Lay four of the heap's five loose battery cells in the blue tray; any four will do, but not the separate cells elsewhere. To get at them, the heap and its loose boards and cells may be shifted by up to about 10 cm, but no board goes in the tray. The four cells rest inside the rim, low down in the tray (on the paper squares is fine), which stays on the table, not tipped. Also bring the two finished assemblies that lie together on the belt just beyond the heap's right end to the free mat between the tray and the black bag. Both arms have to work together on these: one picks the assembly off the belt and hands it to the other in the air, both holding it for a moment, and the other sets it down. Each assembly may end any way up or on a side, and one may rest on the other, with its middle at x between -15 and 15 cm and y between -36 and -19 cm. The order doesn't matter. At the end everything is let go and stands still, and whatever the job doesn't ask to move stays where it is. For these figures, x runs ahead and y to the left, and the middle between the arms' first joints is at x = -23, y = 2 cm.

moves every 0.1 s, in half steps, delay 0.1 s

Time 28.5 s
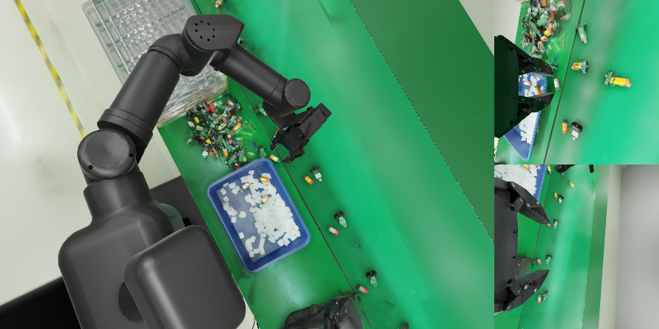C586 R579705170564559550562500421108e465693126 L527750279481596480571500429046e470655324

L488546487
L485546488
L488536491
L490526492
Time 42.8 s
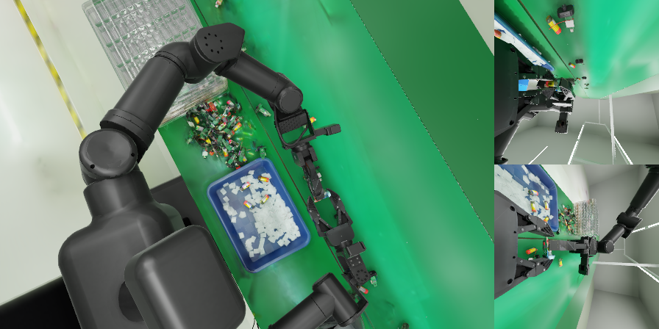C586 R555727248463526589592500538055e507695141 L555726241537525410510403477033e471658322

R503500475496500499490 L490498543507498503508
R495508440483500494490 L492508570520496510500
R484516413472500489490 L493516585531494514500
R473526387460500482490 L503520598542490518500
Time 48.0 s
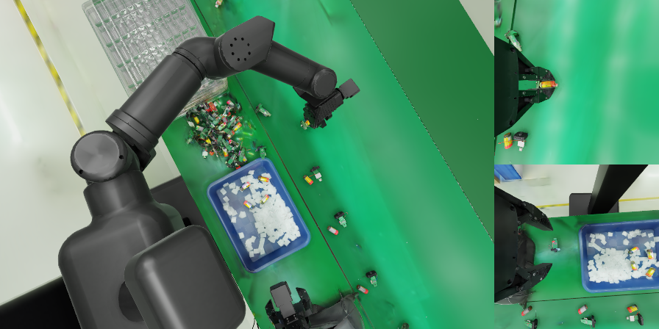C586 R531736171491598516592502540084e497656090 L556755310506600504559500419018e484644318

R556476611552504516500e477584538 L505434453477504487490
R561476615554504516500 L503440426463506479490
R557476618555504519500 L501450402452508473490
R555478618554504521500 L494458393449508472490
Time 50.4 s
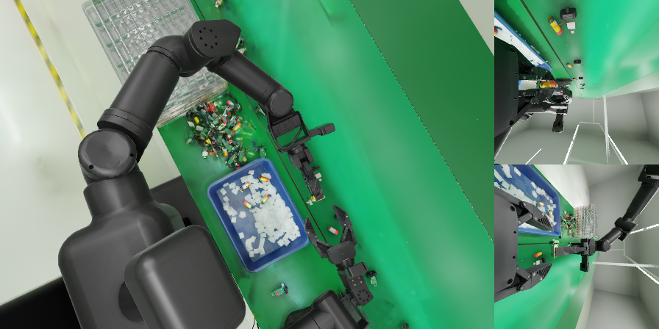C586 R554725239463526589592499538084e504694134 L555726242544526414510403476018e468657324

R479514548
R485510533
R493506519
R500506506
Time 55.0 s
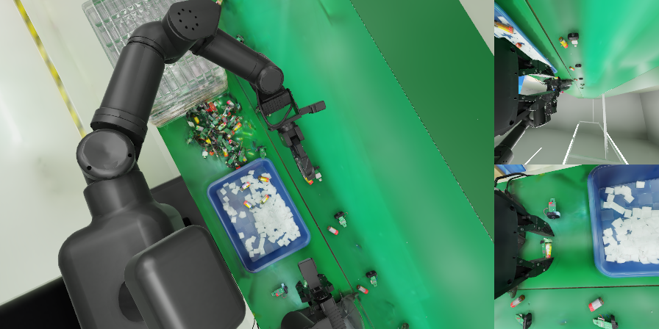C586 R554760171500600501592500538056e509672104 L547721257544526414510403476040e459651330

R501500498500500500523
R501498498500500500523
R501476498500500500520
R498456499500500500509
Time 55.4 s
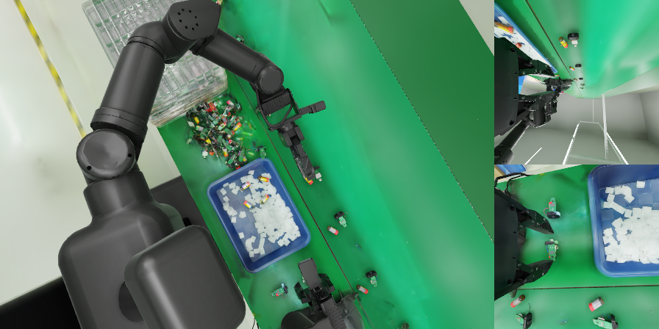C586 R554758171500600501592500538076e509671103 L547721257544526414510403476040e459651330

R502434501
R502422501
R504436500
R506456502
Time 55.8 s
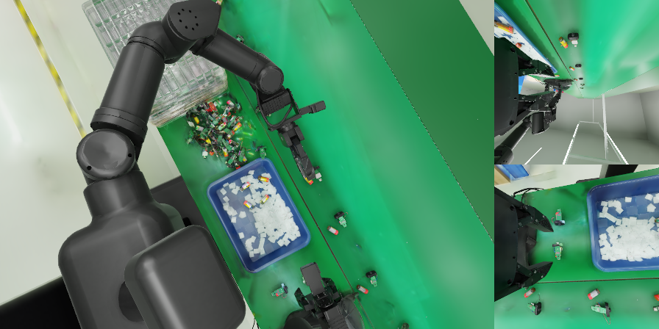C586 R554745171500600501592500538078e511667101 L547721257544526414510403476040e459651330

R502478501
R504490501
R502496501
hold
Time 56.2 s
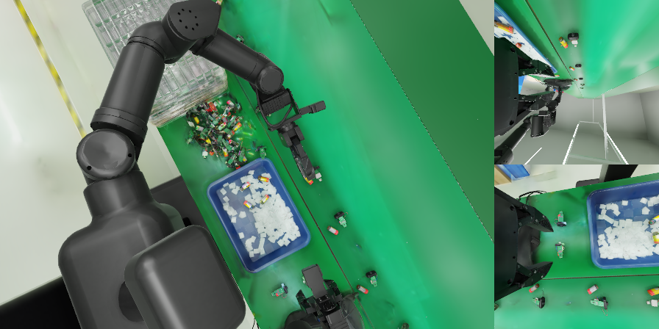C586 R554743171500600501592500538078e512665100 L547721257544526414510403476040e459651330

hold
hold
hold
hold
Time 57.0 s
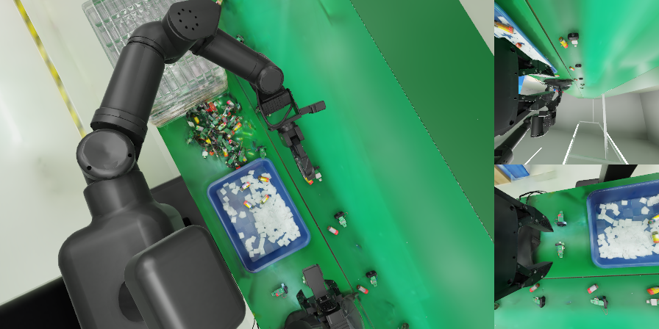C586 R554742171500600501592499538078e512665100 L547721257544526414510403476040e459651330

hold
hold
hold
hold
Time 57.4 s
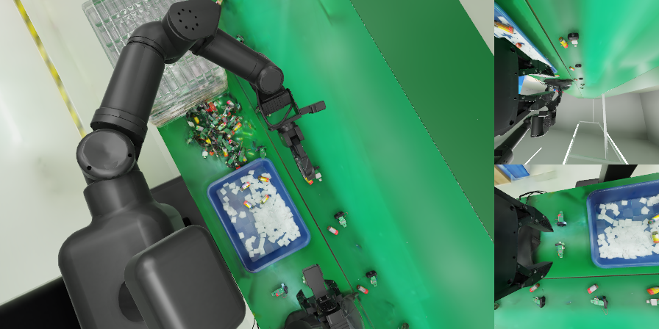C586 R554742171500600501592500538078e512665100 L547721257544526414510403476040e459651330

done
